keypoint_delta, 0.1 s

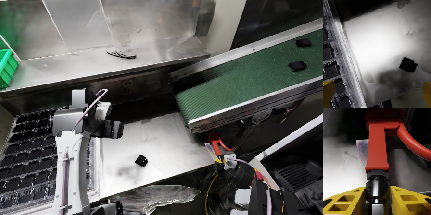R 304 811 325, -12 48 87, 99 -2 14, 24. L -225 540 342, 2 89 45, 100 1 -7, 94. Camera 841, 0 76 65, 100 0 0

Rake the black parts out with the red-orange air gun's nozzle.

R501500501523501503476501496 L500500500
